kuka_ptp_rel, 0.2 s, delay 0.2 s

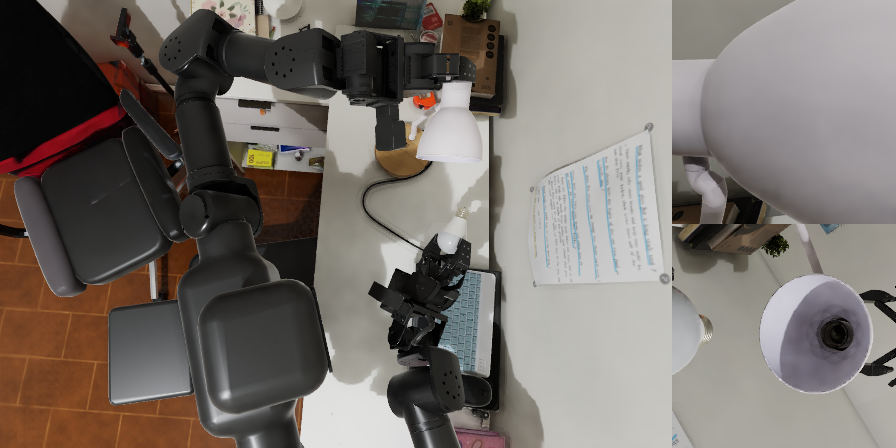R joints -95 -48 107 -139 -35 21 -39, 419 67 230, 63 77 12, 35 -41 84, 54. L joints 62 90 88 -132 -13 19 -61, 487 346 335, 89 -5 -46, -40 42 -82, 79. Camera 173 37 916, 5 18 -98, 96 -26 0

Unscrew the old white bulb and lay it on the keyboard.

R: PTP_REL {A1 1.35, A2 -7.65, A3 -1.85, A4 -1.91, A5 -16.03, A6 -2.71, A7 2.25}
R: GRIP(12.7)
L: PTP_REL {A1 -0.81, A2 -9.26, A3 1.09, A4 -3.63, A5 -0.72, A6 -1.97, A7 0.52}
L: GRIP(73.5)
